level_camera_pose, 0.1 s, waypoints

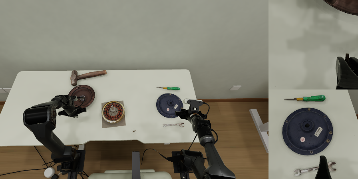R 316 836 341, 6 78 62, 99 1 -11, 57. L -367 976 364, 0 100 -3, 99 0 15, 10. Camera 1048, 1 87 50, 100 -1 0
R579709335506578562599501489057 L408744341500600497599500515010

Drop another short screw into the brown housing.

R579709335506578562599501490058 L413738358501600497599500516003
